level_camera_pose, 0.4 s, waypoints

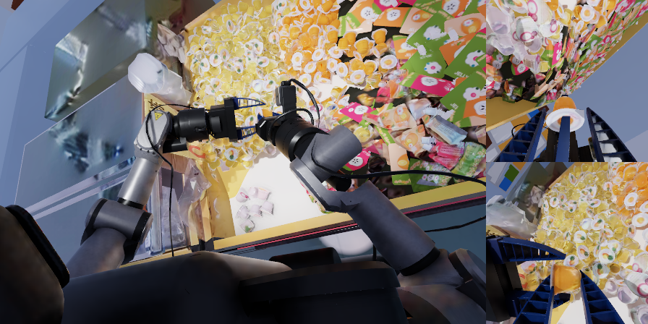R -257 593 326, -58 45 68, 74 64 21, 30. L -266 581 326, 85 49 17, 21 -62 75, 55. Camera 853, -47 84 29, 87 49 0
R436648332442545568574564521030 L434645332585549517521438575055

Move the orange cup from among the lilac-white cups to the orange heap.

R438646328442545568574564521024 L427641330586549517521438576056
